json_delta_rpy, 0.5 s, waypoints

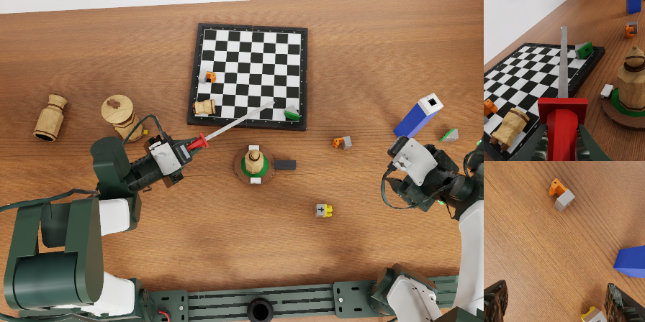R 242 -290 129, 55 30 -78, 71 -66 25, 63. L 322 121 107, 53 -81 -24, -84 -45 -31, 20. Camera 8 26 895, 33 0 -94, -5 -100 -1

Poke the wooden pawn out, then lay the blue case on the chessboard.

{"right": {"position": {"x": 34.9, "y": -68.7, "z": 22.2}, "rotation": {"roll": 31.8, "pitch": -19.4, "yaw": -17.3}, "grip": 0.69}, "left": {"position": {"x": 0.0, "y": 0.0, "z": 0.2}, "rotation": {"roll": 0.0, "pitch": -0.2, "yaw": 0.0}, "grip": 0.00}}
